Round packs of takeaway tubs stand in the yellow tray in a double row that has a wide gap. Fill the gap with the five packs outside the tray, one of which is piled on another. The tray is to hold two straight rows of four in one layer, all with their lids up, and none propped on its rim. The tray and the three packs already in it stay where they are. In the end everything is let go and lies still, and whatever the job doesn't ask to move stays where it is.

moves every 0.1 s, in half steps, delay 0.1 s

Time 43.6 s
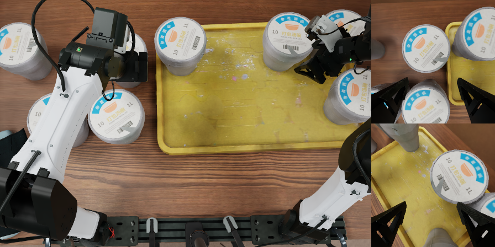C572 R574682352452582531559505580094 L458678344499590543600501499093

L481524497490504499500
L488522495492504500500
L494522492492504500500
L497522492493504502500
L495524490494504500500
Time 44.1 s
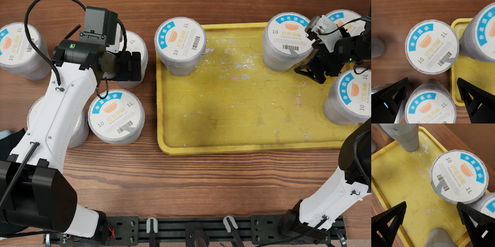C572 R574682352452582531559505580094 L455681344499592540600500501093

L494530489493504502500
L495534487492504500500
L498534485490504502500
L501534482490504502500
L501532482490506502500
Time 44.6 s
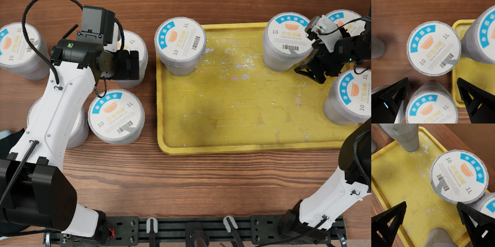C572 R574682352452582531559505580094 L453681345499591540600500502093

L501530482492506500500
L501530482492504500500
L501532482490504502500
L501522484493504502500
L501512490
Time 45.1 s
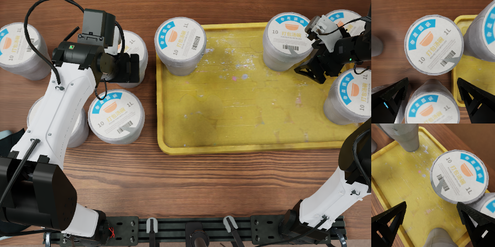C572 R574682352452582531559505580094 L453684344500592538600500501093

L503508494
hold
hold
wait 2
R484488491 L501524496
R468476484503496500500 L501550490
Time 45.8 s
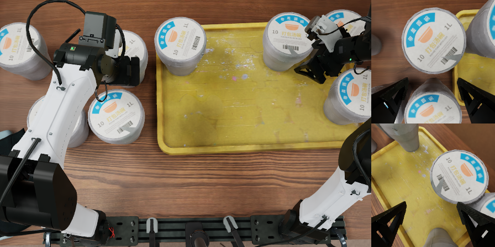C572 R574682352452582530559505580094 L453686343500593537600501499093

R451462477504494501500 L501564479
R434442472510490501500 L500558476
R424434468513488501500 L502534480
R421438465511488502500 L502514483
R419450464509488505500 L502496472
